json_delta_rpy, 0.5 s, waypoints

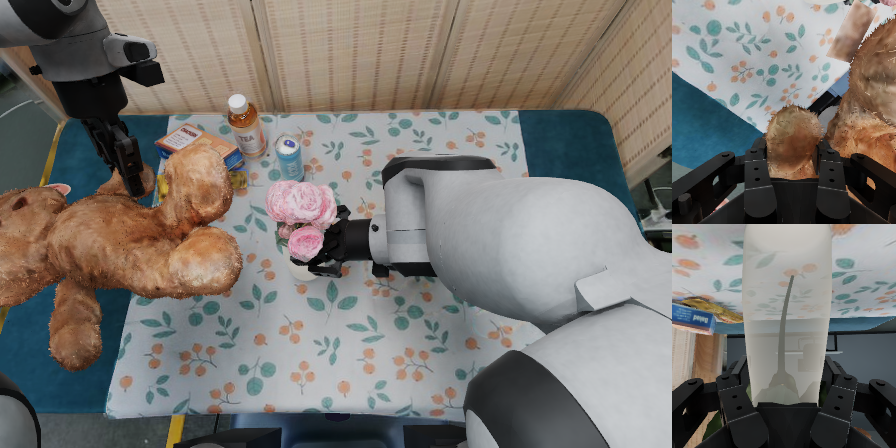R 423 69 141, 14 91 -40, -99 15 1, 61. L 442 302 360, -50 -2 -86, -60 -71 36, 35. Camera 142 -10 880, 40 1 -92, -1 -100 -2

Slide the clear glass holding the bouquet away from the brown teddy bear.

{"right": {"position": {"x": -95.3, "y": -196.3, "z": 24.0}, "rotation": {"roll": 2.5, "pitch": -1.3, "yaw": 7.7}, "grip": 0.25}, "left": {"position": {"x": -0.2, "y": 1.7, "z": -218.5}, "rotation": {"roll": 0.0, "pitch": 0.6, "yaw": -2.1}, "grip": 0.00}}
